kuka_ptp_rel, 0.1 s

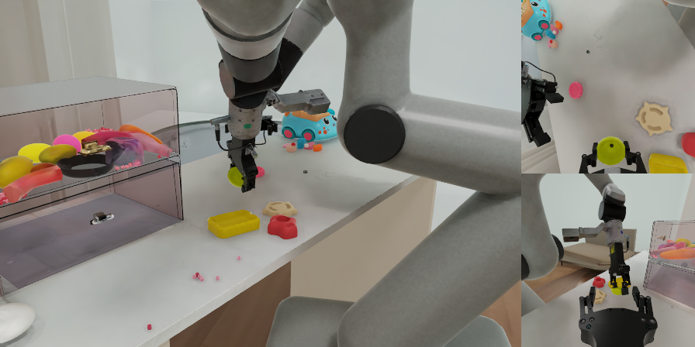R joints 40 41 -98 -62 67 -53 67, 238 -57 131, -25 97 0, 97 25 -1, 69. L joints -37 52 93 -116 35 18 -31, 234 46 66, 20 -51 -83, -58 63 -52, 47. Camera -4 907 380, 21 -92 -33, -97 -22 0

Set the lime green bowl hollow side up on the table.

R: PTP_REL {A1 0.13, A2 0.40, A3 0.03, A4 -0.38, A5 0.07, A6 0.11, A7 0.10}
R: GRIP(69.1)
L: PTP_REL {A1 -1.39, A2 -2.59, A3 0.04, A4 0.61, A5 -0.44, A6 2.44, A7 -5.23}
L: GRIP(37.6)
